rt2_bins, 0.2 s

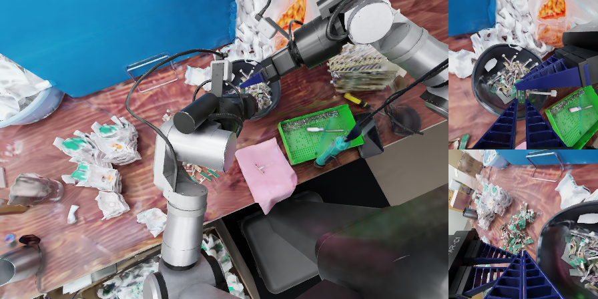R 425 82 189, 19 80 -57, 48 -58 -65, 3. L 400 93 176, 48 -58 -66, -49 -80 34, 14. Camera 184 236 713, 18 -8 -98, -39 -92 0

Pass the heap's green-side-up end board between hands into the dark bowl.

0 128 128 128 128 128 128 255 128 128 129 126 127 126 166
